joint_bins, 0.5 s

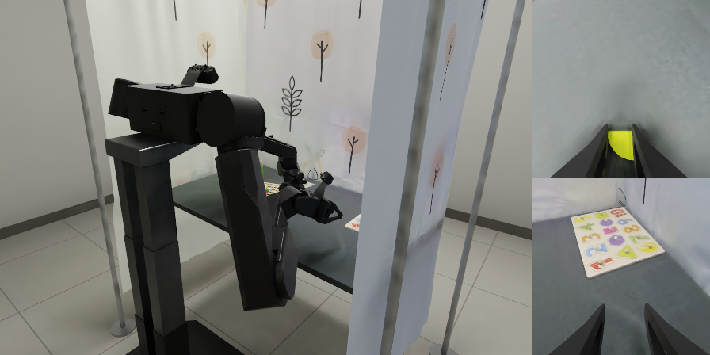R joints 13 25 21 -125 -1 -53 48, 332 -300 114, 82 -34 -45, -39 -92 0, 38. L joints 69 6 -103 23 3 -67 38, 488 -55 13, -32 -55 -77, -86 50 0, 23. Camera -559 -776 589, 72 60 -34, 64 -77 0

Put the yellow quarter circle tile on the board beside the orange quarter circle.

128 128 128 128 128 128 128 98 128 127 129 129 129 128 151 43
